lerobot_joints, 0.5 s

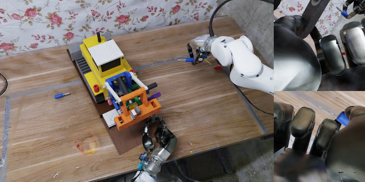R joints -24 -66 -43 -117 -35 -41 44, 614 -313 174, 19 25 -95, -95 30 -11, 13, tips 54 -142 239, 54 -166 239, 48 -134 149, 70 -130 139, 78 -143 115. L joints 59 19 53 -81 -152 18 -18, 452 -90 73, 96 1 28, 2 -100 0, 11, tips -22 146 234, -23 164 234, -7 147 143, 14 148 139, 24 161 123. Camera 64 92 893, 54 -16 -83, -29 -96 0
{"right_j1.pos": -24.2, "right_j2.pos": -66.2, "right_j3.pos": -42.7, "right_j4.pos": -116.6, "right_j5.pos": -34.7, "right_j6.pos": -40.9, "right_j7.pos": 44.2, "right_grip.pos": 14, "right_thumb_x.pos": 53.5, "right_thumb_y.pos": -142.1, "right_thumb_z.pos": 238.9, "right_index_x.pos": 54.0, "right_index_y.pos": -166.0, "right_index_z.pos": 238.9, "right_middle_x.pos": 48.3, "right_middle_y.pos": -134.0, "right_middle_z.pos": 149.2, "right_ring_x.pos": 70.3, "right_ring_y.pos": -130.1, "right_ring_z.pos": 139.1, "right_little_x.pos": 78.3, "right_little_y.pos": -142.9, "right_little_z.pos": 115.4, "left_j1.pos": 58.8, "left_j2.pos": 18.9, "left_j3.pos": 52.9, "left_j4.pos": -81.5, "left_j5.pos": -152.1, "left_j6.pos": 17.5, "left_j7.pos": -17.6, "left_grip.pos": 11, "left_thumb_x.pos": -21.5, "left_thumb_y.pos": 145.9, "left_thumb_z.pos": 234.1, "left_index_x.pos": -22.6, "left_index_y.pos": 164.3, "left_index_z.pos": 233.9, "left_middle_x.pos": -6.8, "left_middle_y.pos": 147.5, "left_middle_z.pos": 142.7, "left_ring_x.pos": 13.8, "left_ring_y.pos": 148.2, "left_ring_z.pos": 139.1, "left_little_x.pos": 24.2, "left_little_y.pos": 161.2, "left_little_z.pos": 122.7}

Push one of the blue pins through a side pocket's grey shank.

{"right_j1.pos": -49.4, "right_j2.pos": -84.1, "right_j3.pos": -24.9, "right_j4.pos": -141.4, "right_j5.pos": -25.9, "right_j6.pos": -49.2, "right_j7.pos": 26.5, "right_grip.pos": 0, "right_thumb_x.pos": 53.5, "right_thumb_y.pos": -142.1, "right_thumb_z.pos": 238.9, "right_index_x.pos": 54.0, "right_index_y.pos": -166.0, "right_index_z.pos": 238.9, "right_middle_x.pos": 48.3, "right_middle_y.pos": -134.0, "right_middle_z.pos": 149.1, "right_ring_x.pos": 70.2, "right_ring_y.pos": -130.1, "right_ring_z.pos": 139.0, "right_little_x.pos": 78.3, "right_little_y.pos": -142.9, "right_little_z.pos": 115.4, "left_j1.pos": 58.8, "left_j2.pos": 18.9, "left_j3.pos": 52.9, "left_j4.pos": -81.5, "left_j5.pos": -152.1, "left_j6.pos": 17.5, "left_j7.pos": -17.6, "left_grip.pos": 0, "left_thumb_x.pos": -21.6, "left_thumb_y.pos": 145.8, "left_thumb_z.pos": 234.2, "left_index_x.pos": -22.7, "left_index_y.pos": 164.5, "left_index_z.pos": 234.0, "left_middle_x.pos": -6.8, "left_middle_y.pos": 147.5, "left_middle_z.pos": 142.6, "left_ring_x.pos": 13.8, "left_ring_y.pos": 148.2, "left_ring_z.pos": 139.1, "left_little_x.pos": 24.2, "left_little_y.pos": 161.2, "left_little_z.pos": 122.7}
